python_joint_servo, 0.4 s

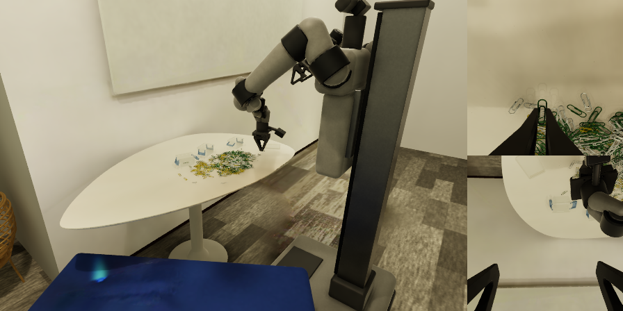R joints 45 77 109 -142 23 -68 -92, 275 -243 360, 57 1 -82, -3 100 -1, 90. L joints -48 5 -76 -79 -42 -6 -74, 377 -128 47, 0 -1 -100, -24 97 -1, 7. Camera -319 979 540, 57 -73 -38, -79 -62 0
right.servo_j([0.793, 1.350, 1.897, -2.483, 0.401, -1.188, -1.605])
right.gripper.move(0.090)
left.servo_j([-0.840, 0.082, -1.331, -1.376, -0.734, -0.112, -1.286])
left.gripper.move(0.007)

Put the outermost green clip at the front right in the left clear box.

left.servo_j([-0.910, 0.277, -1.277, -1.538, -0.672, -0.007, -1.257])
left.gripper.move(0.006)
